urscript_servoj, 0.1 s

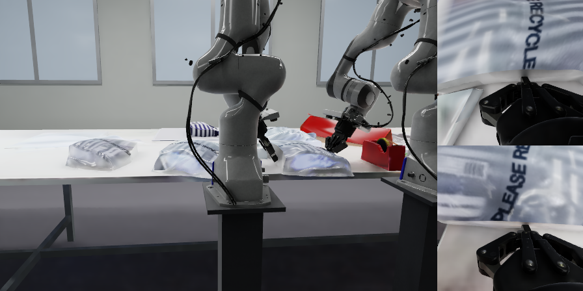R joints -25 16 38 -153 65 154 30, 353 -131 23, -7 55 -83, 99 14 2, 0. L joints -11 12 -11 -154 -89 151 -26, 337 92 25, 0 -56 -83, -100 4 -3, 0. Camera -928 453 323, 98 -10 -19, -10 -99 0
servoj([-0.4376, 0.2818, 0.6643, -2.6657, 1.1418, 2.6861, 0.5160]) # right
rq_move(255) # right
servoj([-0.1910, 0.2050, -0.1999, -2.6849, -1.5451, 2.6402, -0.4494]) # left
rq_move(255) # left

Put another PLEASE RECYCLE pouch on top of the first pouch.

servoj([-0.4117, 0.2317, 0.7085, -2.6656, 1.1671, 2.6499, 0.5834]) # right
servoj([-0.2252, 0.1730, -0.2302, -2.6692, -1.5001, 2.6359, -0.5748]) # left
